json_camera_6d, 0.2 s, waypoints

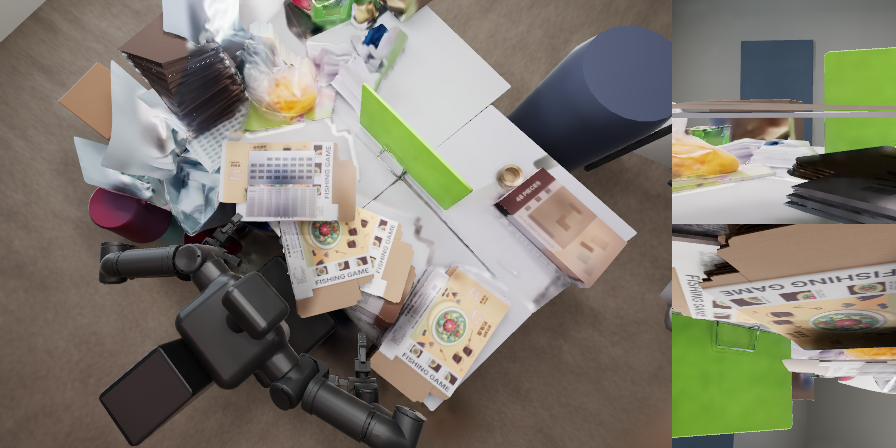R 96 418 1211, 3 -92 39, 1 -39 -92, 26. L -402 -25 1352, 58 -80 14, 1 19 98, 7. Camera 1484, 0 -19 -98
{"right": {"position": [0.096, 0.418, 1.211], "rotation": [-1.000, -0.030, 0.003, 0.009, -0.385, -0.923], "gripper": 0.026}, "left": {"position": [-0.402, -0.025, 1.352], "rotation": [0.812, 0.572, -0.118, 0.011, 0.186, 0.982], "gripper": 0.007}}

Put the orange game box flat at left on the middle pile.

{"right": {"position": [0.096, 0.418, 1.211], "rotation": [-1.000, -0.025, -0.005, 0.014, -0.387, -0.922], "gripper": 0.026}, "left": {"position": [-0.384, -0.034, 1.354], "rotation": [0.574, 0.804, -0.153, -0.002, 0.188, 0.982], "gripper": 0.001}}
